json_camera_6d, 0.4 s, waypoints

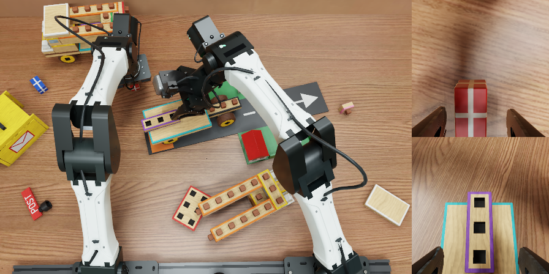R -80 -74 827, -67 45 59, -31 -89 32, 61. L -203 -166 976, -7 8 99, 97 -25 8, 49. Camera 899, 0 -34 -94
{"right": {"position": [-0.080, -0.074, 0.827], "rotation": [-0.669, -0.027, -0.742, -0.315, -0.895, 0.316], "gripper": 0.061}, "left": {"position": [-0.203, -0.166, 0.976], "rotation": [-0.252, -0.966, 0.056, 0.965, -0.247, 0.084], "gripper": 0.049}}

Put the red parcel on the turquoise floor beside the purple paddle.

{"right": {"position": [-0.080, -0.074, 0.827], "rotation": [-0.669, -0.025, -0.743, -0.316, -0.895, 0.314], "gripper": 0.062}, "left": {"position": [-0.206, -0.159, 0.991], "rotation": [-0.256, -0.965, 0.066, 0.964, -0.249, 0.090], "gripper": 0.049}}
